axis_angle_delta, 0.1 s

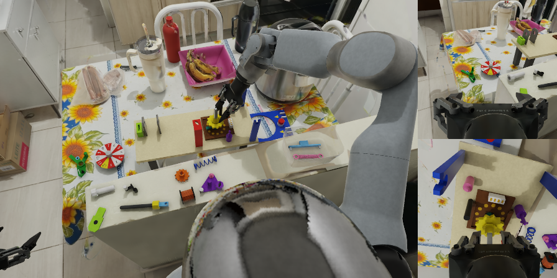R 558 -127 237, -9 48 -87, -98 -18 0, 39. L 293 468 295, 73 -30 -61, -37 -93 2, 102. Camera 4 48 1019, 51 -13 -85, -25 -97 0

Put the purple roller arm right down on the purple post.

right position: 0.5 -1.6 3.2; rotation: 0.27 -0.96 -0.05 0.3
